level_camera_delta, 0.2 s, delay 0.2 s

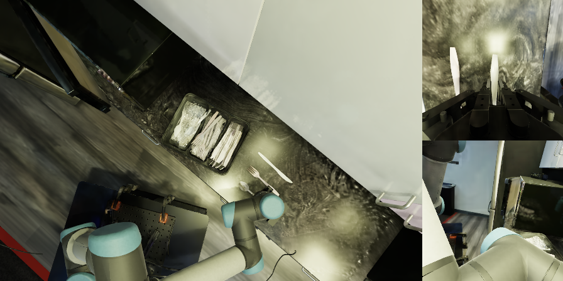R 186 1176 -104, 0 100 0, -67 0 -74, 10. Camera 1207, 0 99 11, 100 0 0

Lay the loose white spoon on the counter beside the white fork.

R500509500500500500490
